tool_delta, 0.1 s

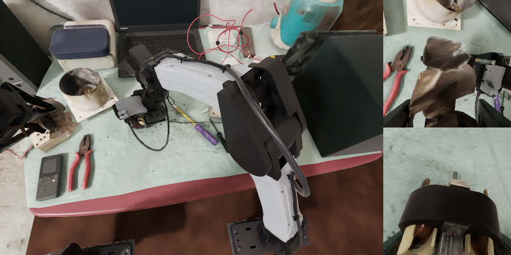R -124 502 293, -39 92 -2, -50 -19 84, 62. L -277 307 171, 16 82 55, 72 -47 51, 55. Camera 533, 6 89 46, 100 -6 0

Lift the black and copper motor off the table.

R500495478503499501459 L501493503502498498459
